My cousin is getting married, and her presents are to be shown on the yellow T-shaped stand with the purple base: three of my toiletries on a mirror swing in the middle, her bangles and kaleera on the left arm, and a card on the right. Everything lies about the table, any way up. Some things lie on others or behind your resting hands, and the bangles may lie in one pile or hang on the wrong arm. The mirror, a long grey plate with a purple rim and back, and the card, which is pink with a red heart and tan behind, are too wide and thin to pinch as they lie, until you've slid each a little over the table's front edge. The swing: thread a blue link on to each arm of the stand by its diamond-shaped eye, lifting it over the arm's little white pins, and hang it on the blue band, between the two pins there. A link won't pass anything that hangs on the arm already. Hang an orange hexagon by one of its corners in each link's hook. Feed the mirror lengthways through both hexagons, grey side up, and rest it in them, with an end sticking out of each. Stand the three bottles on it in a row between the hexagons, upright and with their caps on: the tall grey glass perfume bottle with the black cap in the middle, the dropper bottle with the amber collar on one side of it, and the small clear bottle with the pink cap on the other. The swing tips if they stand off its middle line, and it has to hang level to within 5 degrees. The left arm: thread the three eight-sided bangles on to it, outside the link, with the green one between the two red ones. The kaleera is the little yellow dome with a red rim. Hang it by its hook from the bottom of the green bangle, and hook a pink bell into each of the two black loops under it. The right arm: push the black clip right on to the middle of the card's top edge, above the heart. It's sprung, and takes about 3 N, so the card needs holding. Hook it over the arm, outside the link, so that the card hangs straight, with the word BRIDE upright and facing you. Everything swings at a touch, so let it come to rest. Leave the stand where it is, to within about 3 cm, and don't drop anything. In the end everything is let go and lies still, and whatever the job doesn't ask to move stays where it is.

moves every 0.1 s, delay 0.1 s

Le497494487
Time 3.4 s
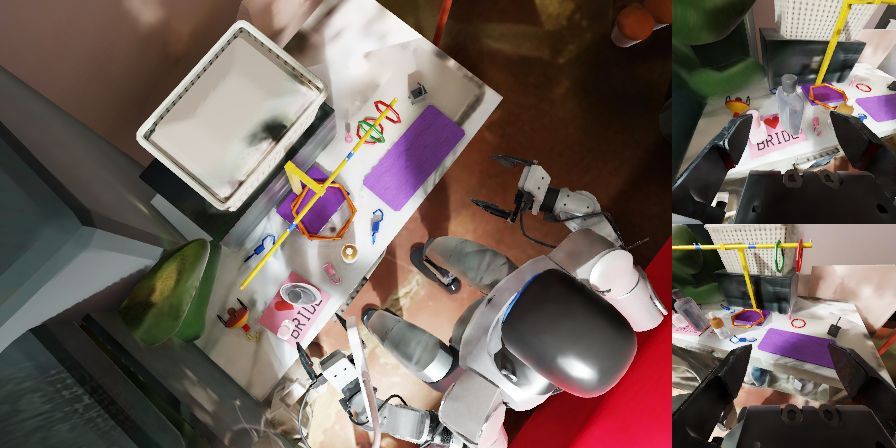C582 R567754307411527537539503592083e626730248 L491760237445529578581494559082e562745189

Le492487474
Le488481467
L501499502e486480469
Le483479472
Le480478475
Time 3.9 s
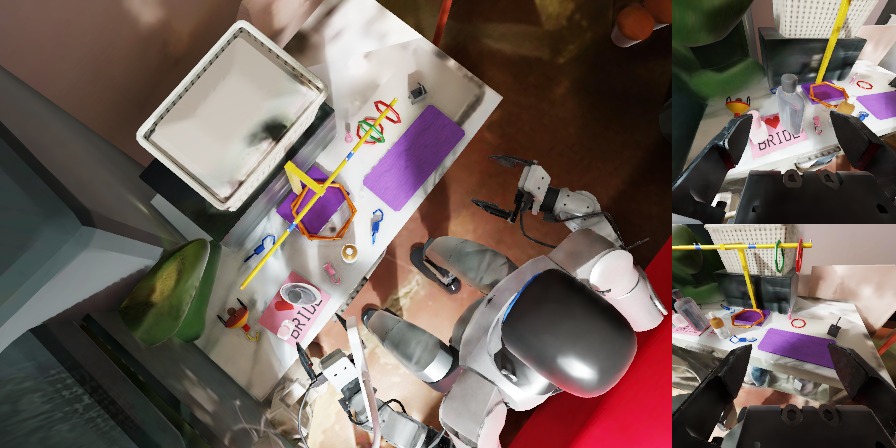C582 R567754307411527537539503592083e626730248 L491760237446530578581496558082e557739179

Le478477478
Le476476481
L498500498e473475484
L498500498e472475488
L497500497e470476492
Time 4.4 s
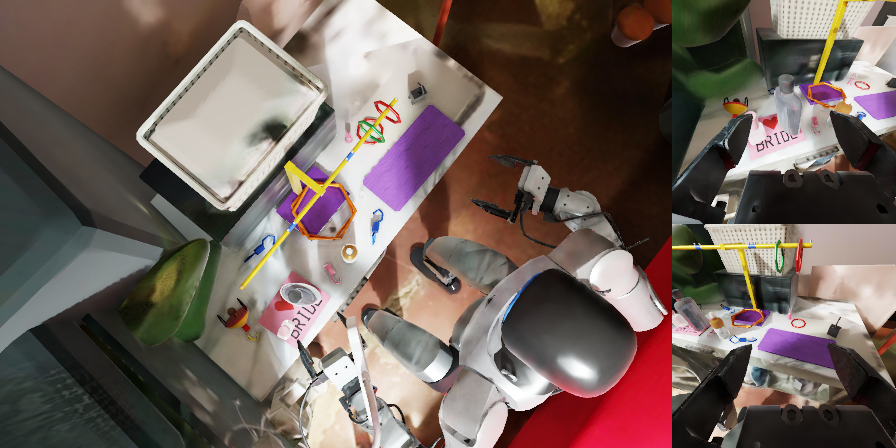C582 R567754307411527537539503592083e626730248 L491760238446530579582495557082e546728170

L498500497e469476496
L497500497e468477500
L497500497e467479504
L497500496e472483506
L498501495
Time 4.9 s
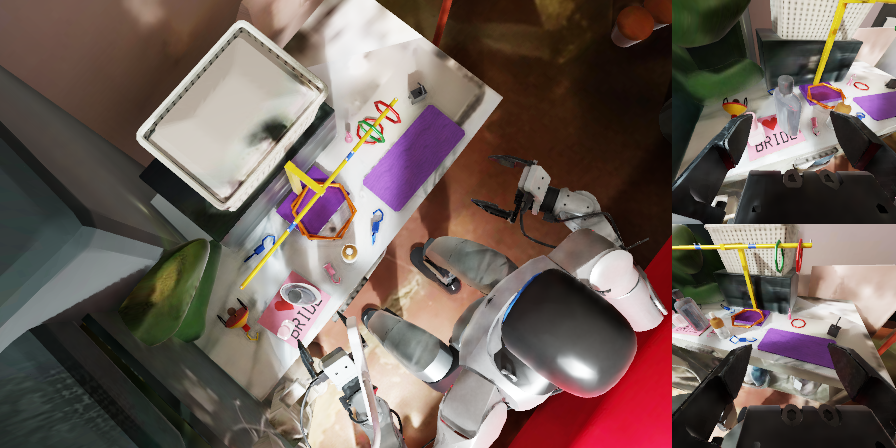C582 R567754307411527537539503592083e626730248 L491760238446529579582495557082e532718168

L498502496
L497501497
L496499498
L496499499
L496499499
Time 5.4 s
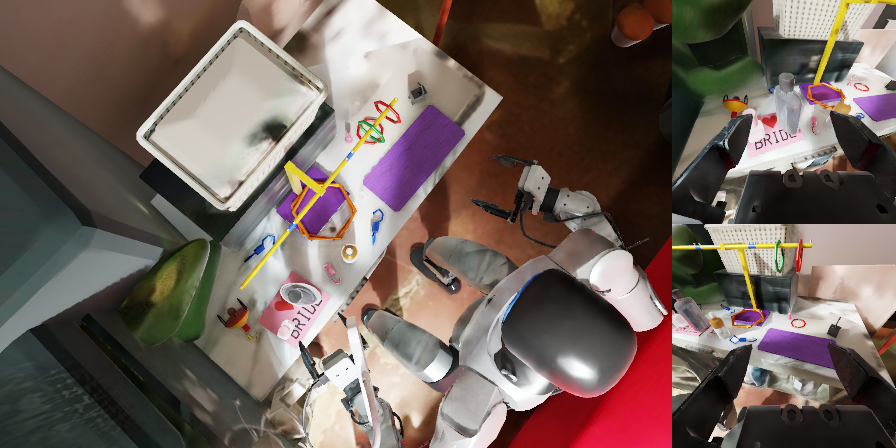C582 R567754307411527537539503592083e626730248 L491760237445530578581493559082e529716169

L496499499
L496499499
L496499499
L496499499
L497499499
L497499499
L497499499
L498500499
L498500499
L498499499
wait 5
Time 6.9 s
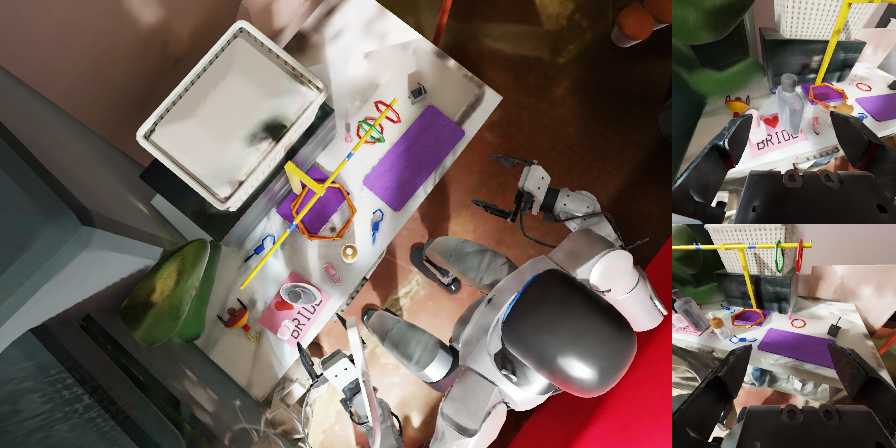C582 R567754307411527537539503592083e626730248 L491760237445530578581494559082e529716169

L504495503498493499479
L509489506496486498479
L513486510495482496489
L514485511494481496500
L510493509495482496500
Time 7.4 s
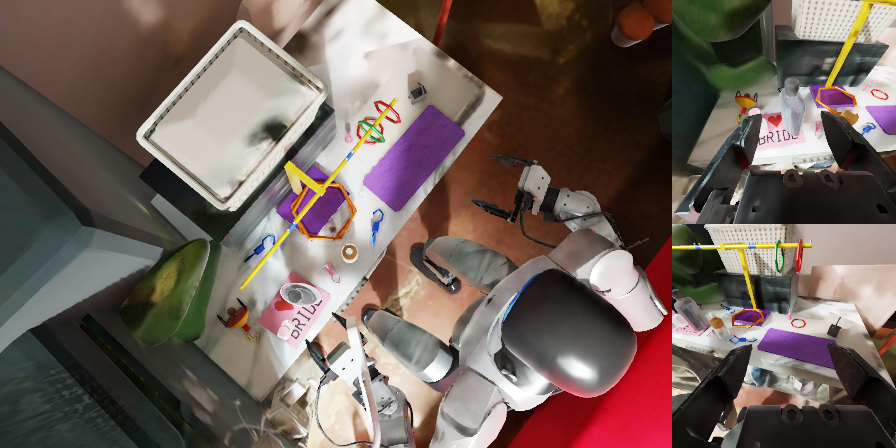C582 R567754307411527537539503592083e626730248 L492757238432535565568495573062e529717170

L507501507496483496500
L501515510495483496500
L499523514495484496500
L500524512494488497500
L501523508494491498500
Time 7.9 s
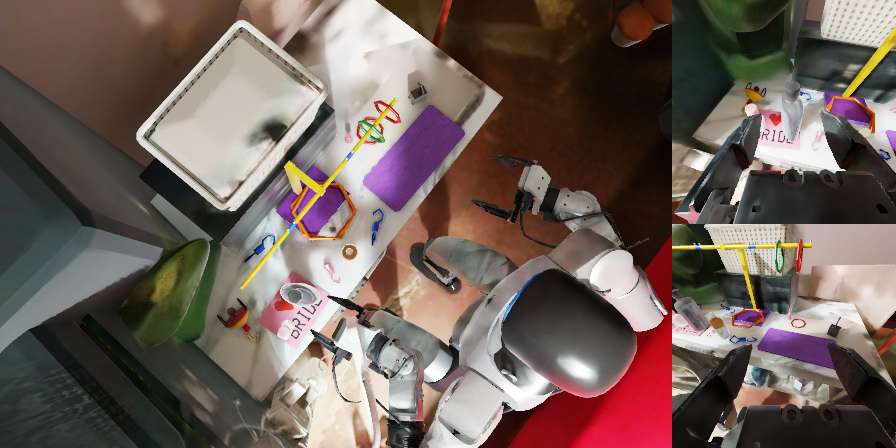C582 R567754307411527537539503592083e626730248 L492759244419540543544495589062e530733177

L500517508495493499500
L499513509497495500500
L499510508498496501500
L499508507499497501500
L499505508499497501500
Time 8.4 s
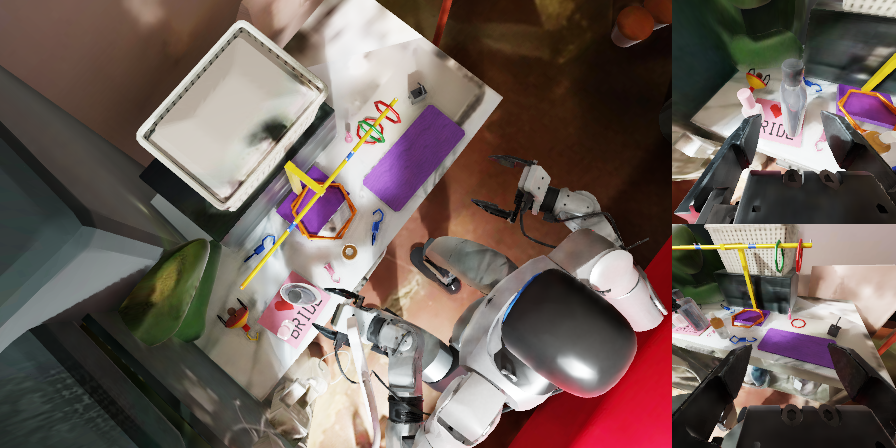C582 R567754307411527537539503592083e626730248 L491767246416545531534499594062e531741185

L500504508
L500504508499498501500
L500504507499498501500
L500501507
L501499505
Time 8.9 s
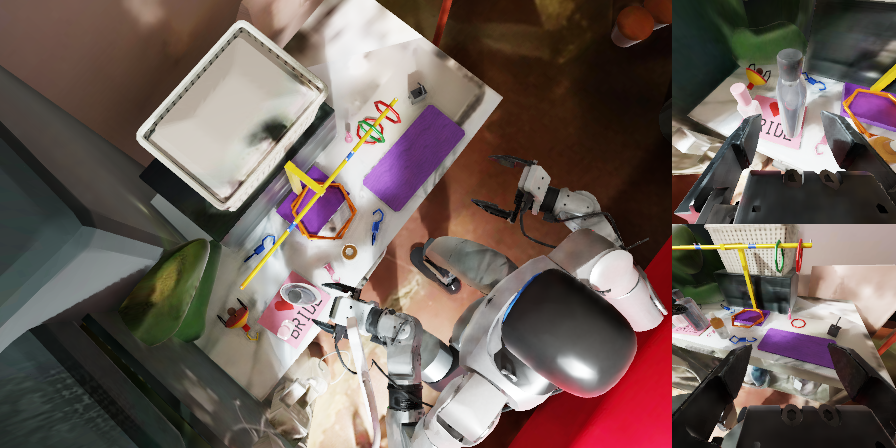C582 R567754307411527537539503592083e626730248 L490770248415546526529500596062e532744190

L502497504
L502497505
L502497505
L502497505
L502496505
L502496505
L502497504
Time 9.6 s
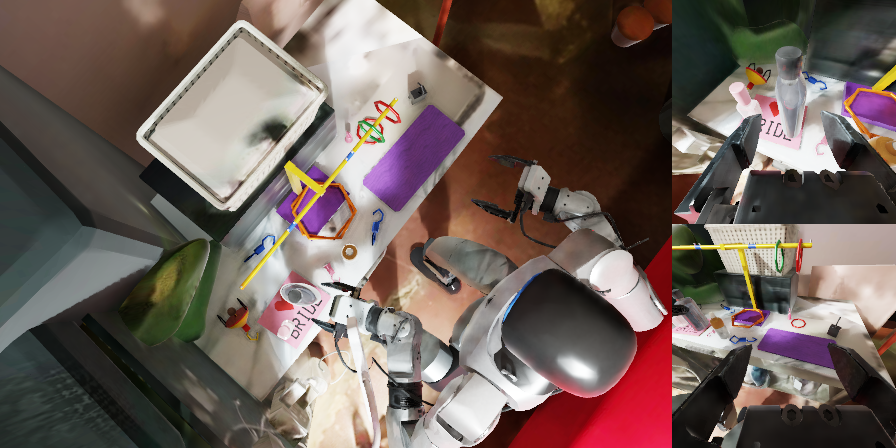C582 R567754307411527537539503592083e626730248 L490770248415546525529501596062e532745190

L501497504
L501497503
L501497503
L501497503
L501497503
L501497503
L501497503
L501497503
L501497503
L501497503
L501498502
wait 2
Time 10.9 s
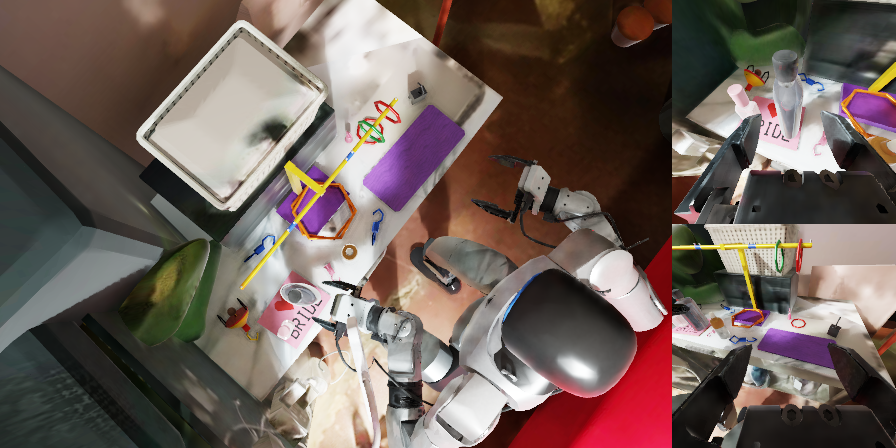C582 R567754307411527537539503592083e626730248 L491769249415545526530501595062e531745191

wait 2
L490506503
L480511505500502500500
L481511503
L482512501
L483511502500501499500
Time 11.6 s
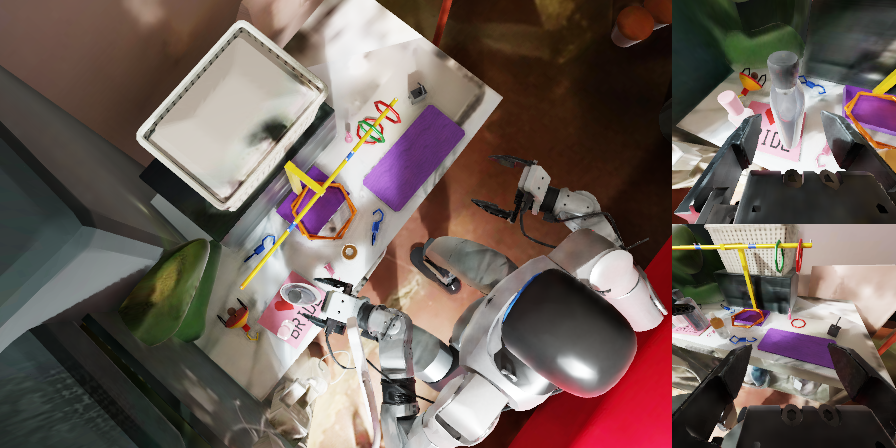C582 R567754307411527537539503592083e626730248 L486772251415544528532501595062e530745192

L484510501
L487509501
L487508501
L489507501
L493505500
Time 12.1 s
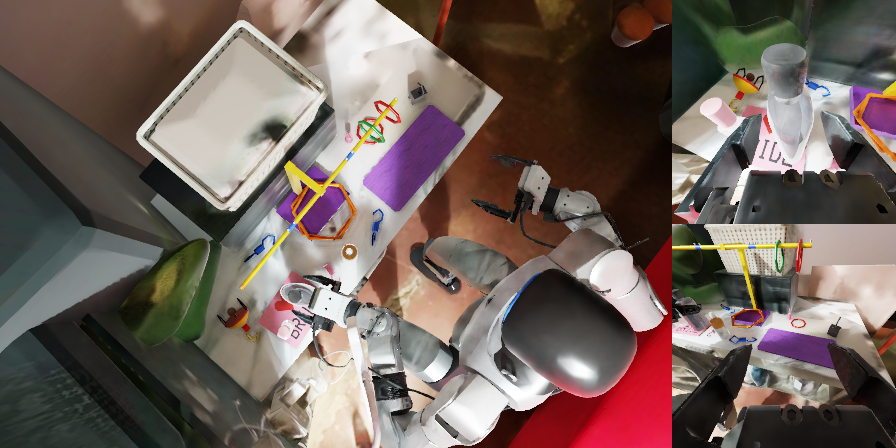C582 R567754307411527537539503592083e626730248 L480775252415544529533502594062e528745193

L496502499
L498501499501499499460
L498500499501499499460
L498500499501499499460
L498501499501499499460
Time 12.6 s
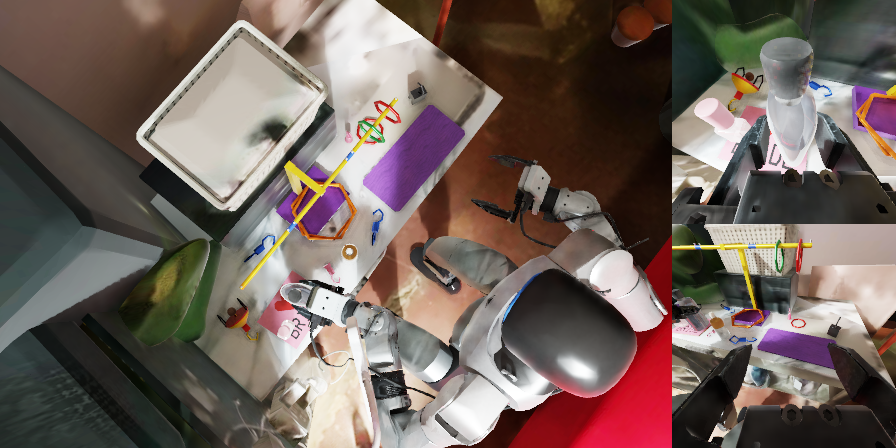C582 R567754307411527537539503592083e626730248 L480776253415545529533502594041e528745194

L498500499501499499460
L498500499501499499460
L498493499
L498485499
L498486499
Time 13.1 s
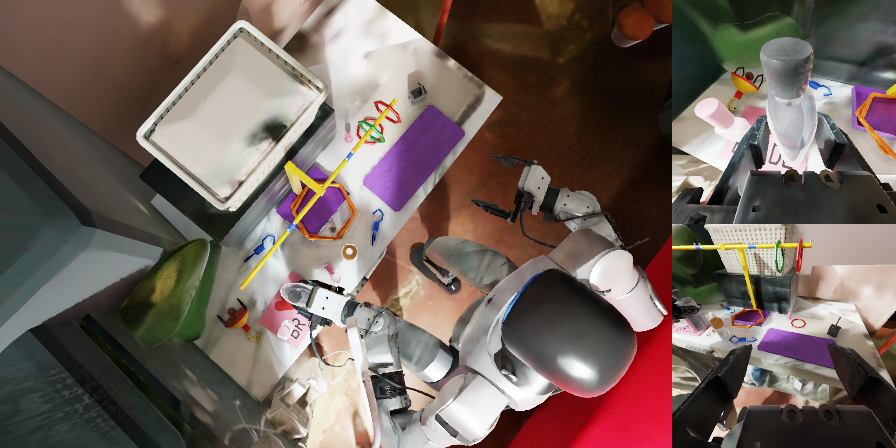C582 R567754307411527537539503592083e626730248 L480776252416546529534502594042e528745194

L496490500
L496494500
L495495500
L495495500
L495495500
L495495500
L495495500
L495495500
L495495500
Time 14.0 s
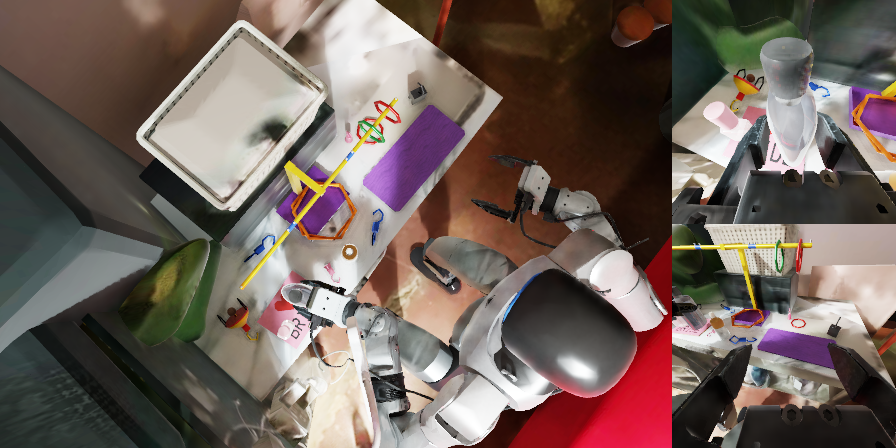C582 R567754307411527537539503592083e626730248 L480774252416546529534501594042e527744193

L497496500
L498497501
L499498501
hold
hold
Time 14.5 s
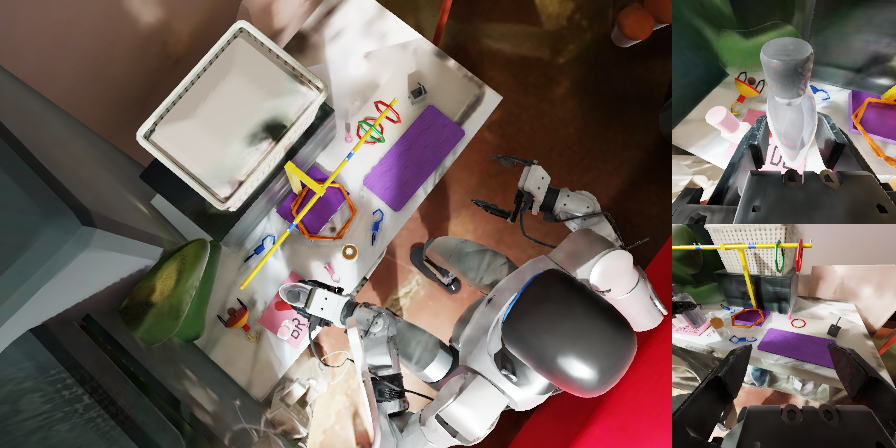C582 R567754307411527537539503592083e626730248 L480773252416546529533501594042e527744193

hold
L507496488502496500490
L515493475503493499490
L516490473503493500490
L516486474503493501490
L517485472504493501490
L516488473503494501490
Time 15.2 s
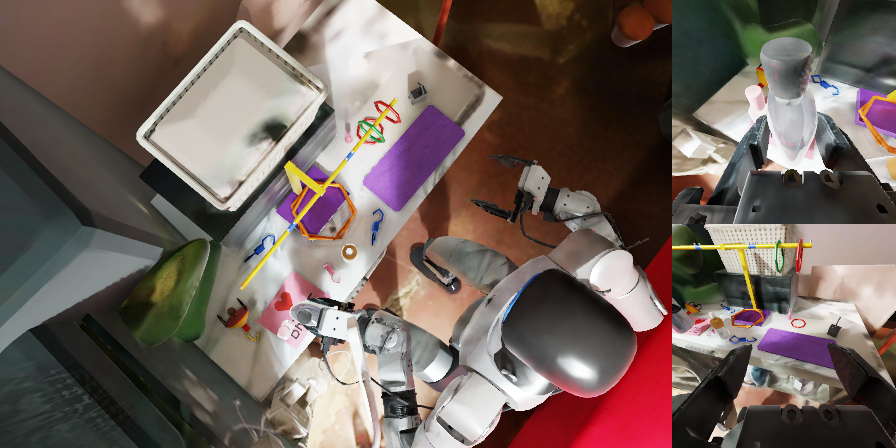C582 R567754307411527537539503592083e626730248 L486771242415547522524497597042e532742186

L512486471504494502490
L509485468504494501490
L505488477503496501490
L494487481503498501490
L486488479
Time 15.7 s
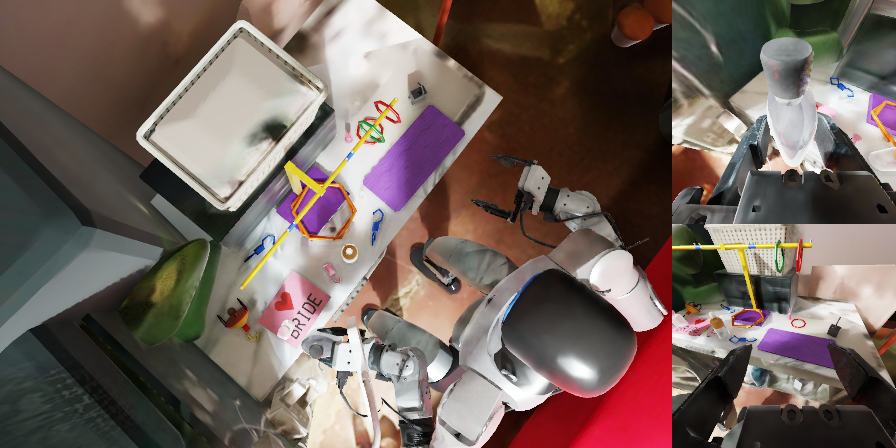C582 R567754307411527537539503592083e626730248 L490766229413546516515493599042e537735176

L476491475501501500490
L469493481
L472495486502501500490
L470503486499498499490
L466508486497496499490
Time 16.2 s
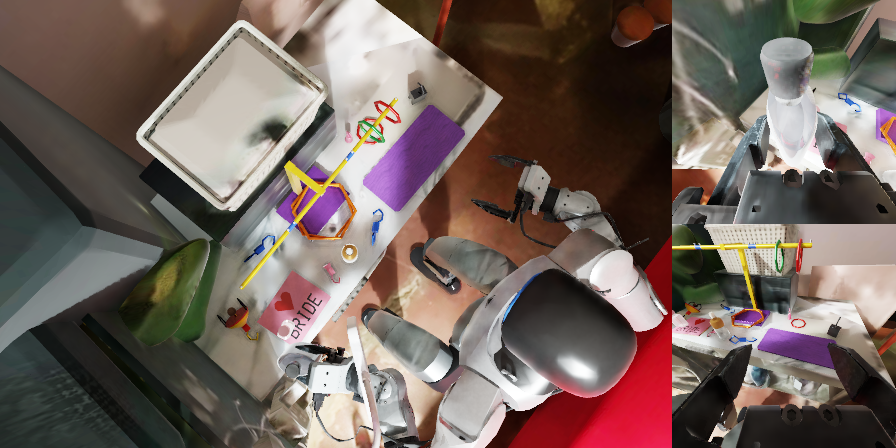C582 R567754307411527537539503592083e626730248 L480762222413545519517491598042e533726171

L471509487497495500490
L473516488495492500490
L470521490494489500490
L472523491493489499490
L477527489492490498490
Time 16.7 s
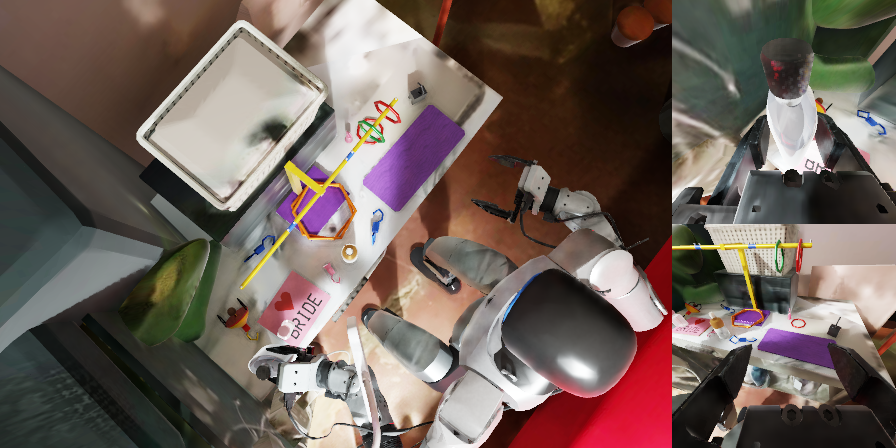C582 R567754307411527537539503592083e626730248 L466766220411544510508493599042e528730176

L480528489493491499490
L486525490494494500490
L493520491495497501490
L497513493496499501490
L497508496
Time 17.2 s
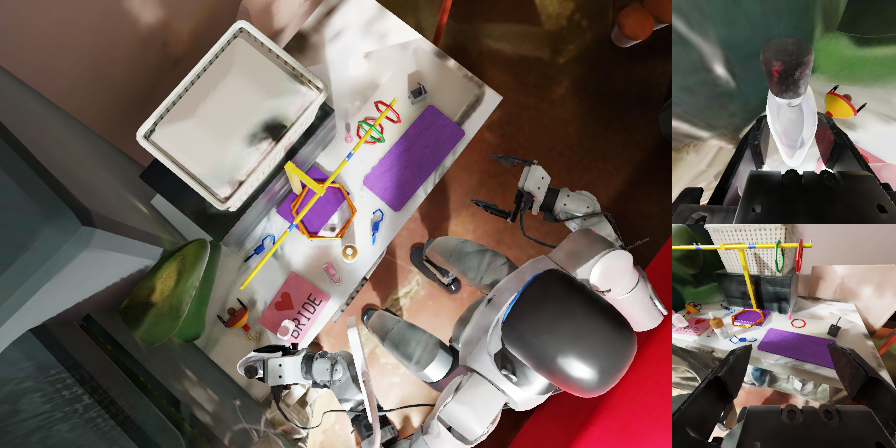C582 R567754307411527537539503592083e626730248 L460776218412547499498498600042e526737183

L497503496498500502517
L498502496498500501517
L500502496498500500514
L501504496
L501504495
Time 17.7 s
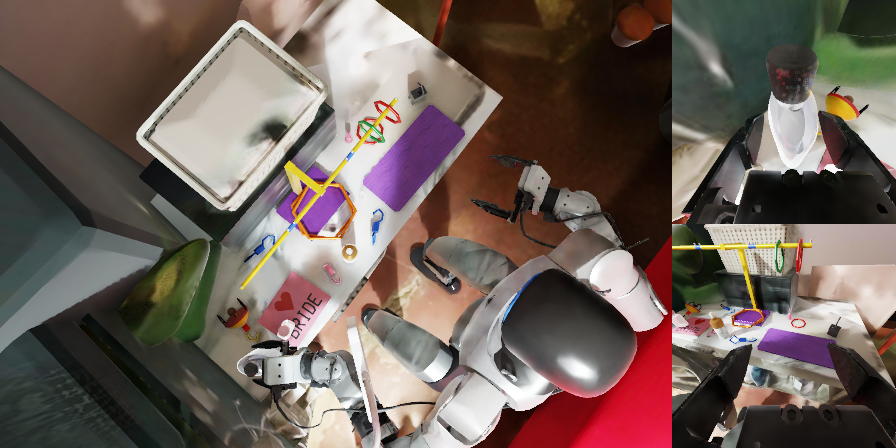C582 R567754307411527537539503592083e626730248 L459777218411545499497498600057e526737184

L501504495
L501504496
L510500495
L520496495
L525492497
L521491499
L518493499
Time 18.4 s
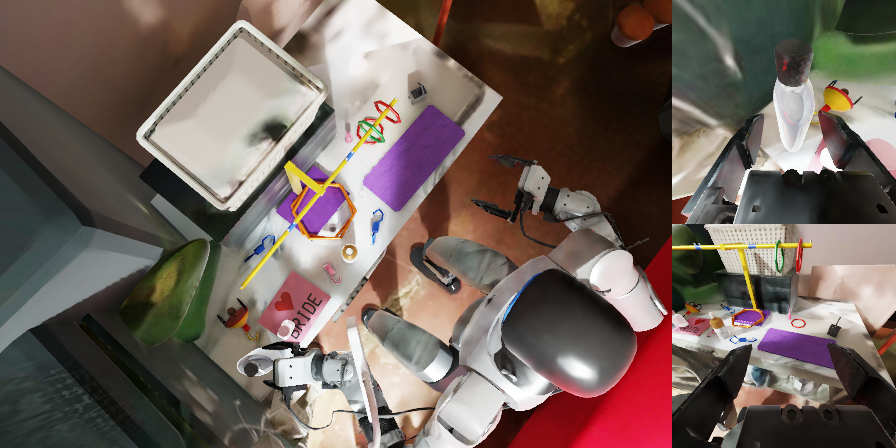C582 R567754307411527537539503592083e626730248 L465775218411545498497498600057e528736181

L511497498
L510498497
L509499496
L510499496
L509499496
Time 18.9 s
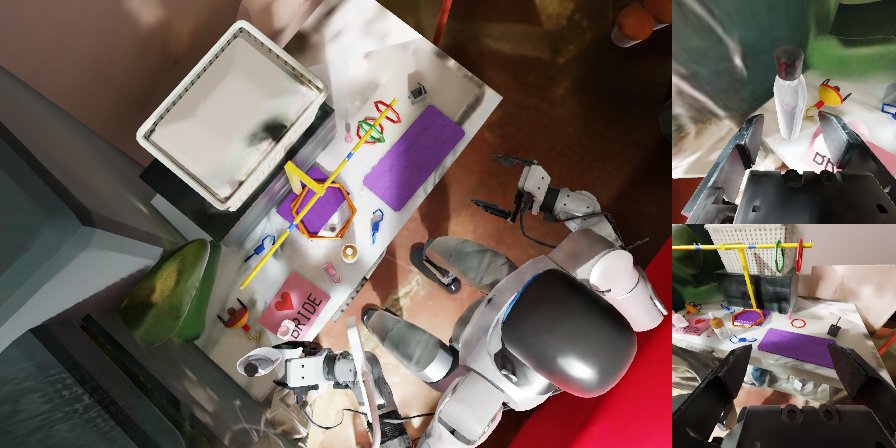C582 R567754307411527537539503592083e626730248 L470772219411545499497498600057e530735179

L509499496
L509500497
L508501497
L506502496
L504503496497501500500
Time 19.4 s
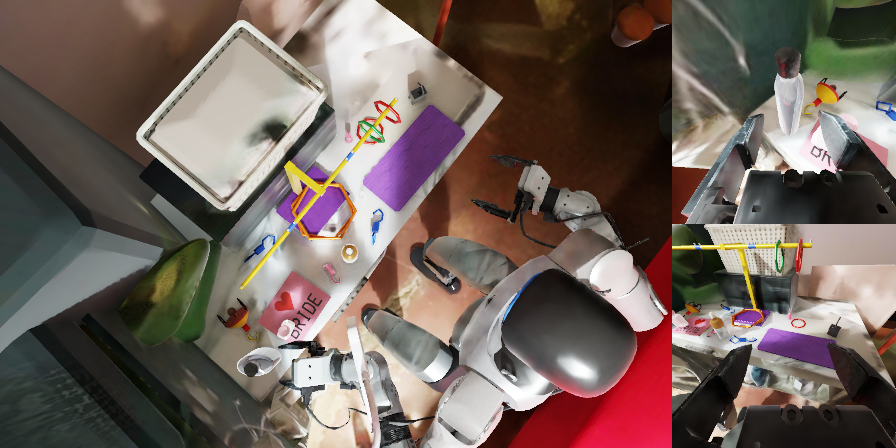C582 R567754307411527537539503592083e626730248 L473770219411545499497498600057e531735178

L503503496497501500500
L502503496497500499500
L502504496497500499500
L502504496497500499500
L502505496497500499500
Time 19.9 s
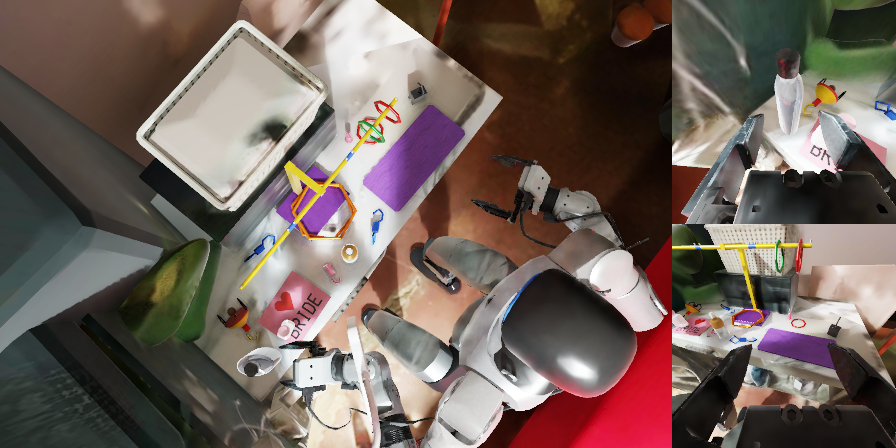C582 R567754307411527537539503592083e626730248 L473770219410544499497498600057e531735178

L502505496497500499500
L502505496497500499500
L502505496497500499500
L502505496497500499500
L502504496
L502503497
L501501498
hold
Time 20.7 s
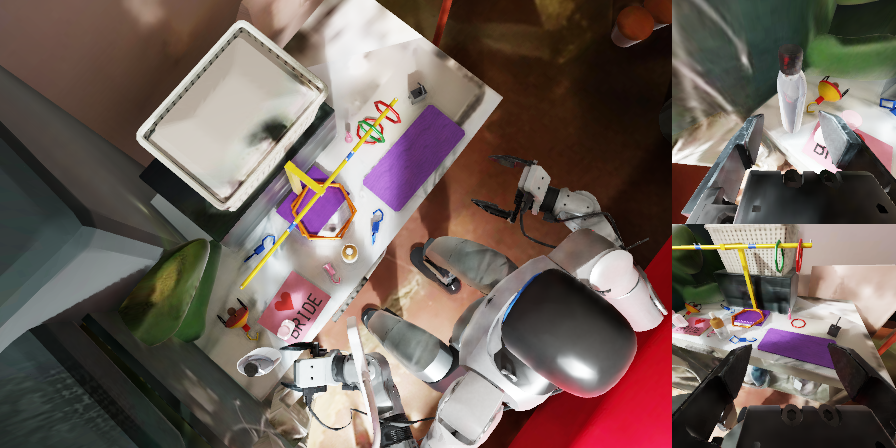C582 R567754307411527537539503592083e626730248 L474771218411545498497500600057e531735178

hold
L513505508500506497508
L525509516501512494508
L525508518501513494500
L525507522501514495500
L528509526501516494500
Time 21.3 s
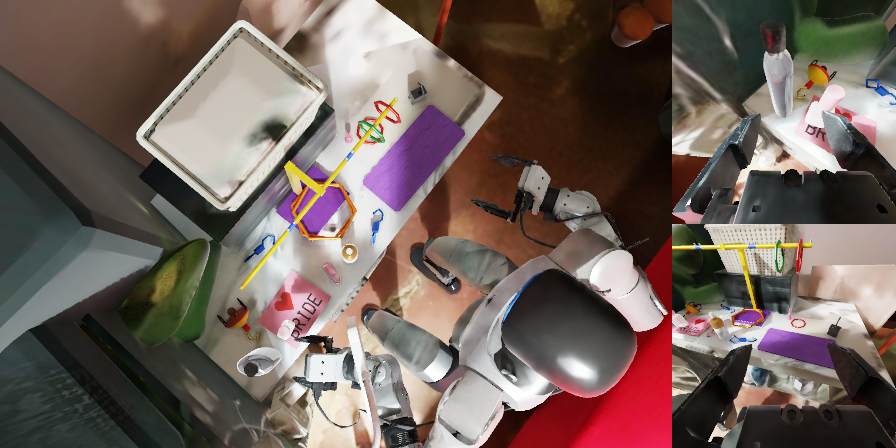C582 R567754307411527537539503592083e626730248 L480774222414550508508499600064e533734177

L524508521501513495500
L519508526500513495500
L515508533499515495500
L512507529499513495500
L508508529498512495500
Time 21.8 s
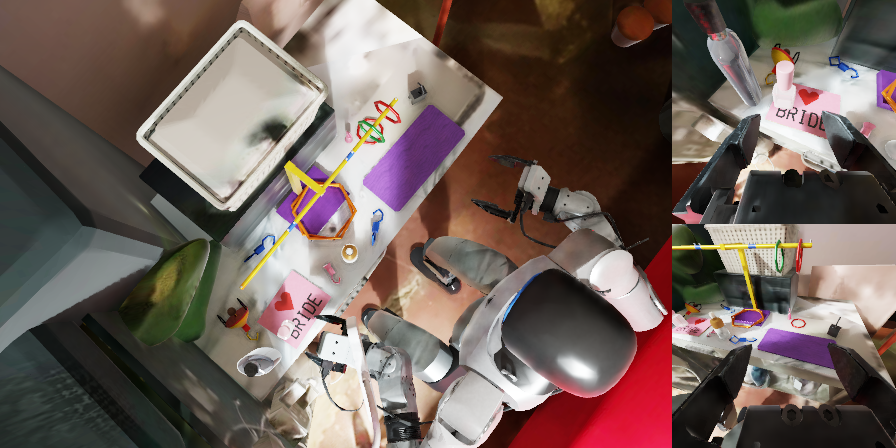C582 R567754307411527537539503592083e626730248 L487776234420554525529498596064e531735179

L504508534498512495500
L502508535498512495500
L499510533496512495500
L494510534495512496500
L493510531496512497500
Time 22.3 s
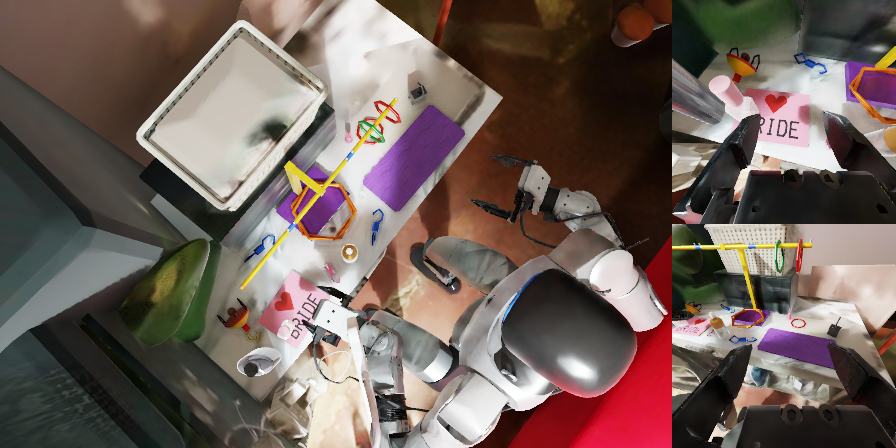C582 R567754307411527537539503592083e626730248 L486777249427557538546500589064e525738186

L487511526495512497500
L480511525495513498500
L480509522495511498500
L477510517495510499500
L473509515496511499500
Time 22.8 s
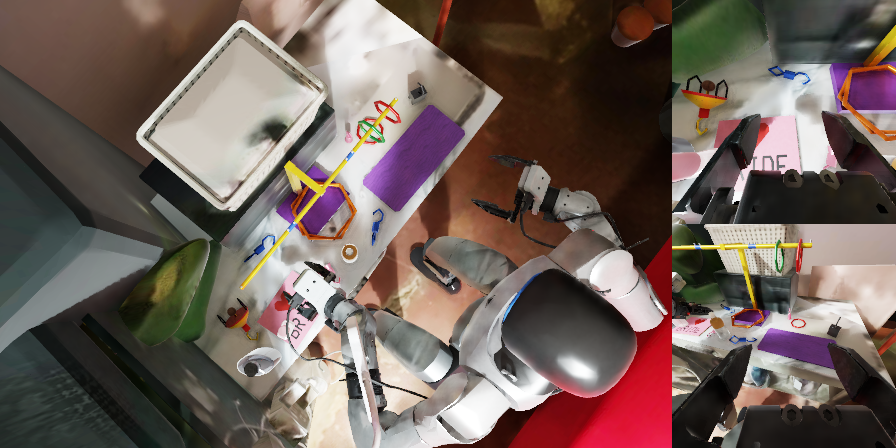C582 R567754307411527537539503592083e626730248 L478779261435560547561505579064e516738196

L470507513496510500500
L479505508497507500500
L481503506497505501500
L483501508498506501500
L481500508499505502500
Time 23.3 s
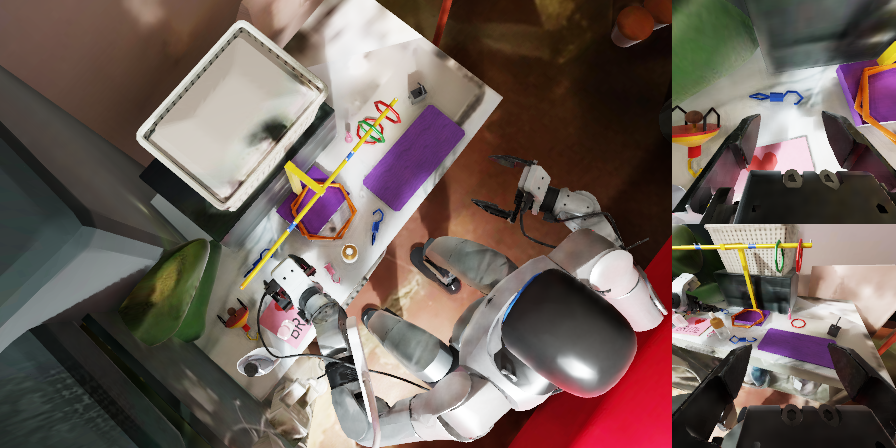C582 R567754307411527537539503592083e626730248 L469783266442563551571509570064e511735202

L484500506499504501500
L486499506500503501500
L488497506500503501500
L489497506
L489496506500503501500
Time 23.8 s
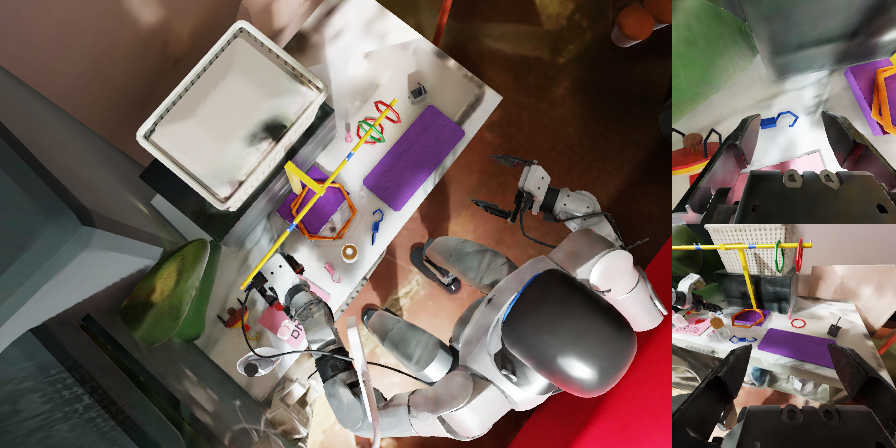C582 R567754307411527537539503592083e626730248 L463784267445564553575511565064e509734206

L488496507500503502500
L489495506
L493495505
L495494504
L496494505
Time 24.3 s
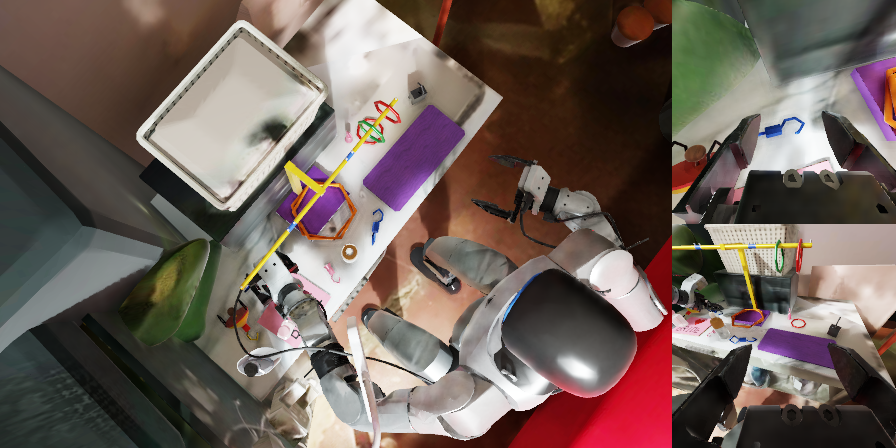C582 R567754307411527537539503592083e626730248 L461785268446565553577513562064e508733208

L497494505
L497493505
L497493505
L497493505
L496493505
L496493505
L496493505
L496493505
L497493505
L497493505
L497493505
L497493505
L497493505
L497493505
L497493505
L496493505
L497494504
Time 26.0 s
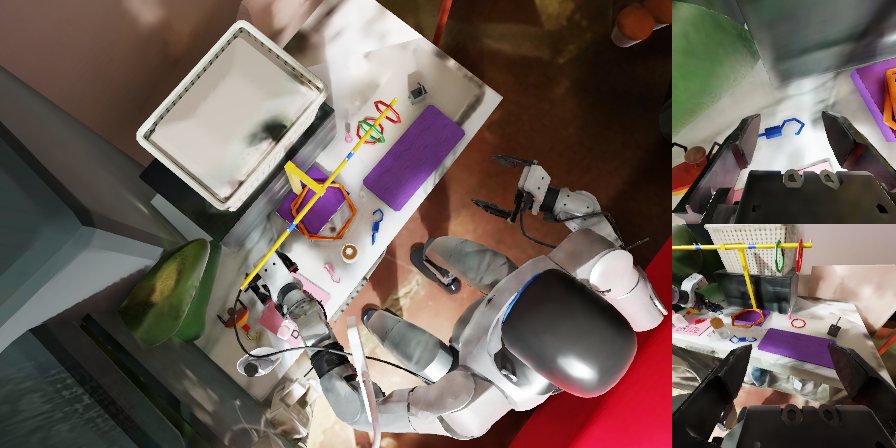C582 R567754307411527537539503592083e626730248 L460785268446564554577513562064e508733208

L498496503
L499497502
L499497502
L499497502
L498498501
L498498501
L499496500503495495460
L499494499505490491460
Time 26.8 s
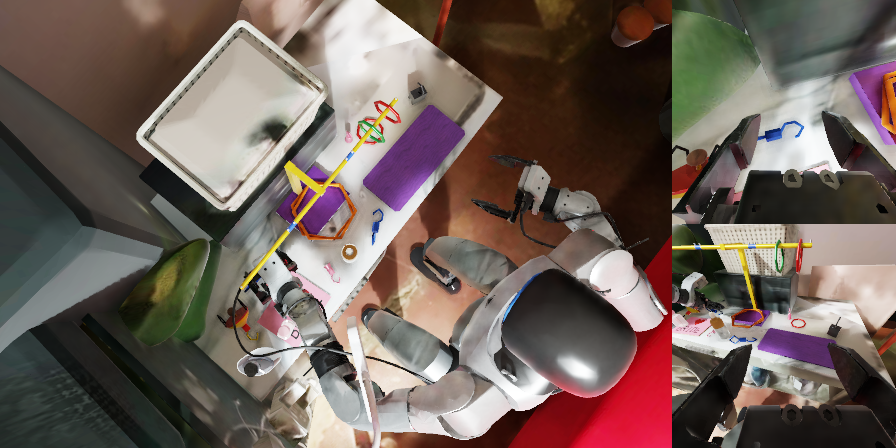C582 R567754307411527537539503592083e626730248 L460784269445564554577513563057e508733209

L500492499506488488474
L500493498506488488493
L500494498506488489500
L499494498506488490500
L501495498506488489500
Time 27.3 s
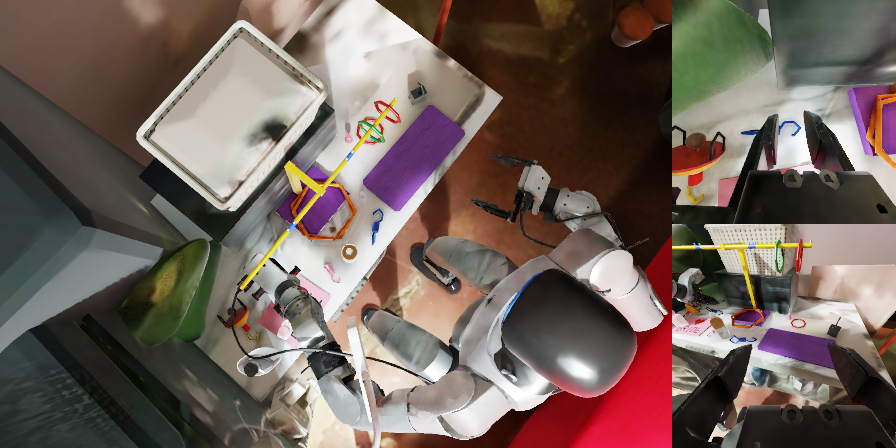C582 R567754307411527537539503592083e626730248 L460781268446568549566498575025e508733209

L503497498506487488500
L503498499507486488500
L502498499507485488500
L502498498507484487500
L502498497508482486500
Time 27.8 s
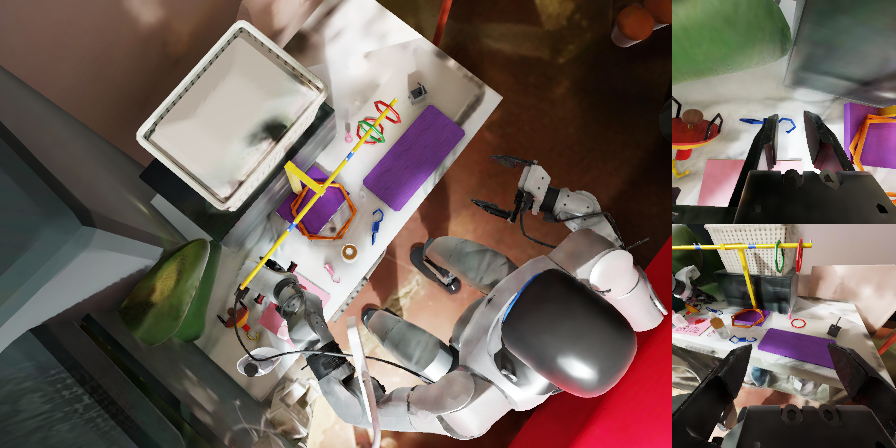C582 R567754307411527537539503592083e626730248 L460780267446572544548483586025e509734209

L502500496508482486500
L501500497507482487500
L500499497507483488500
L501499497507484489500
L501499498507484490500
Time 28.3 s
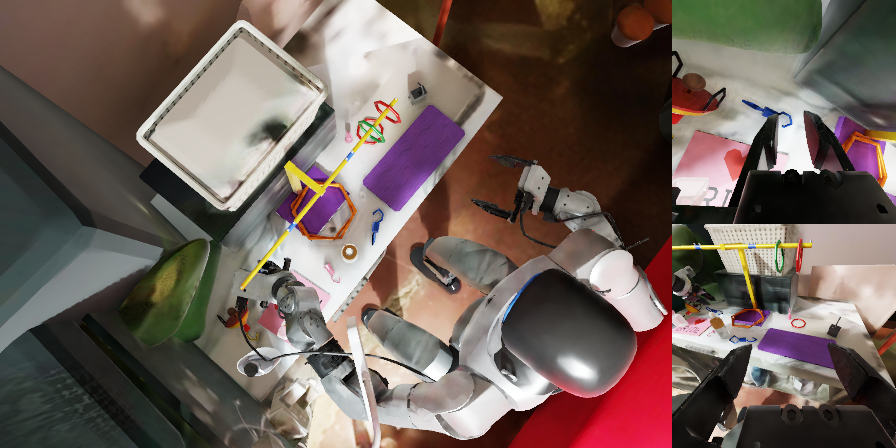C582 R567754307411527537539503592083e626730248 L461780265449578537519469593025e510736211

L502500498506484490500
L502500498506484490500
L501501497506484490500
L501501498506484490500
L502502498506484490500e509509511
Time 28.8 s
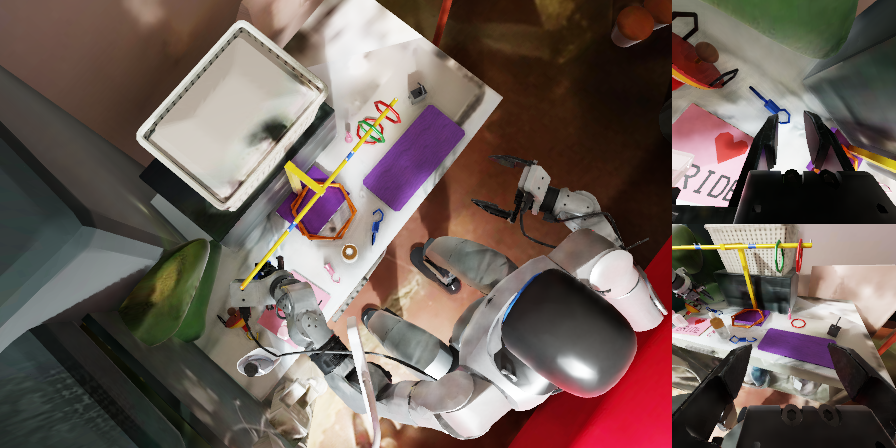C582 R567754307411527537539503592083e626730248 L461780264452582531492461592025e512738213

L502501498506484491500e510509513
L500501496505484493500
L497500493503483494500
L499501496503483493500
L500502497503484493500
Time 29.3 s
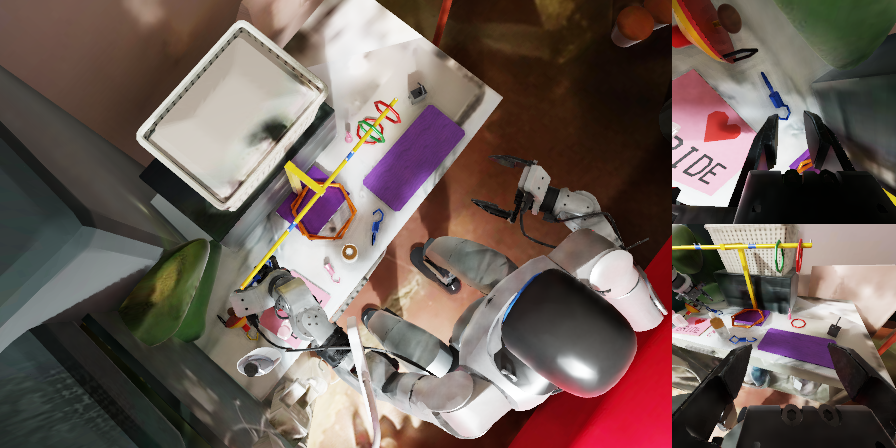C582 R567754307411527537539503592083e626730248 L462781263456586526463456582024e515741218

L500501498504484493500
L500500499504484494500
L501500499504484493500
L501500499504484494500
L500501499504484494500e505500514
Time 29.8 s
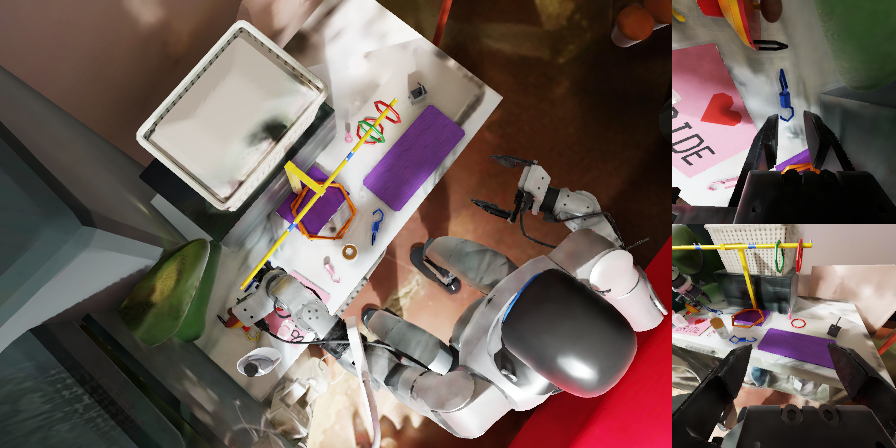C582 R567754307411527537539503592083e626730248 L462782261460590520438458566024e517741222

L500500501502490497500e504500511
L499499500500496499500
L498497500
L500497503
L499497503
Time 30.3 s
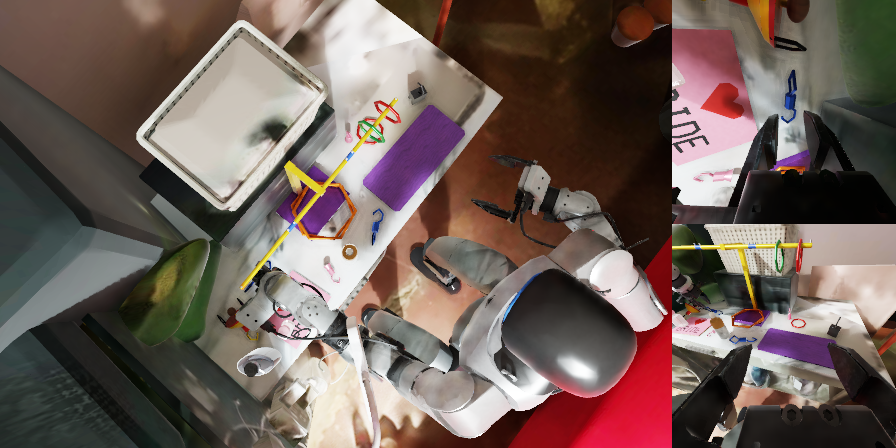C582 R567754307411527537539503592083e626730248 L463783260463591518428460557024e518741225

L499497504
L500497504
L500497504
L499497504
L499497504
L500497504
L499497504
L499496504
L500497504
L500497504
L499496504
L499497504
L500497504
L500497504
L499497504
L499497504
L500497504
L500497504
L499496504
L499496504
L500497504
L500497504
L499497504
L500497504
L500497504
L500497504
L500497504
L500497504
L500497504
L500497504
L500498503
L499498502
L499498502
L499499502
